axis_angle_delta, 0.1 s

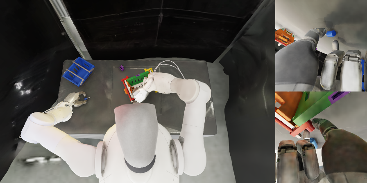R 367 -2 88, 13 26 -96, 50 -85 -16, 16, tips -45 -81 196, -43 -105 196, -25 -77 96, -5 -80 91, 13 -87 82. L 408 396 18, 17 -48 -86, 95 32 0, 29, tips -45 77 196, -45 115 196, -25 77 98, -4 79 93, 14 85 83. Camera 47 2 1210, 32 -1 -95, -3 -100 0

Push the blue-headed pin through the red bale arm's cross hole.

right position: 0.0 0.0 0.0; gripper: 0.0; thumb: 0.0 0.0 0.0
left position: 0.0 0.0 -0.4; rotation: 0.06 0.47 0.88 0.3; gripper: 2.8; thumb: 0.0 -0.1 0.0; index: 0.0 0.0 0.0
